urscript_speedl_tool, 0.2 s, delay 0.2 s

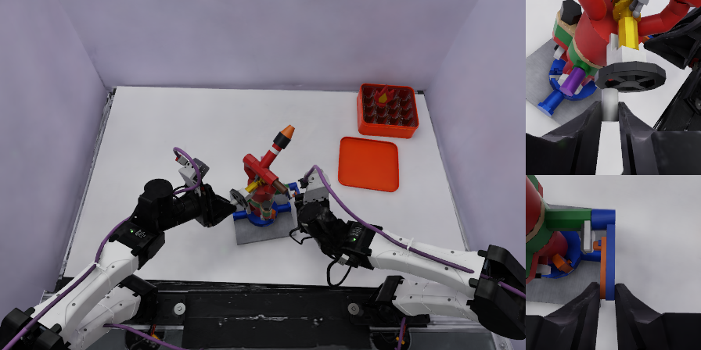R 107 835 397, -24 50 83, 96 1 27, 12. L -78 782 378, 80 29 52, 59 -50 -63, 14. Camera 965, 0 86 51, 100 0 0

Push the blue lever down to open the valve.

speedl(in_tool([-0.022, 0.013, -0.020, -0.41, 0.00, 0.24]), a=5) # right
rq_move(232) # right
speedl(in_tool([0.000, 0.000, 0.000, 0.00, 0.00, 0.00]), a=5) # left
rq_move(255) # left
